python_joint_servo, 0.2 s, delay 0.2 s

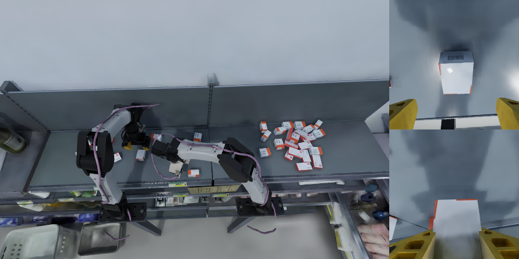R joints 65 120 92 -57 32 -95, 254 28 64, 50 -16 -85, 36 93 4, 31. L joints -10 106 79 -74 1 -5, 285 254 73, -20 1 -98, -9 -100 1, 70. Camera -178 -18 953, 54 -1 -84, -4 -100 -1
right.servo_j([1.136, 2.096, 1.598, -0.991, 0.551, -1.651])
right.gripper.move(0.031)
left.servo_j([-0.178, 1.854, 1.373, -1.288, 0.023, -0.084])
left.gripper.move(0.070)

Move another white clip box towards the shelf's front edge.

right.servo_j([1.134, 2.102, 1.591, -1.009, 0.595, -1.648])
right.gripper.move(0.000)
left.gripper.move(0.069)
